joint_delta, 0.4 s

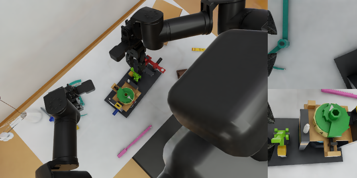R joints -37 -30 63 -98 20 50 82, 332 -83 175, -28 23 -93, 96 11 -26, 37. L joints -34 33 -59 -72 -39 14 -67, 430 236 70, 0 0 -100, -95 30 0, 35. Camera 140 119 1049, 14 -14 -98, -70 -71 0

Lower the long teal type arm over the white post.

R500500500500500500500501 L497483493539500485523501
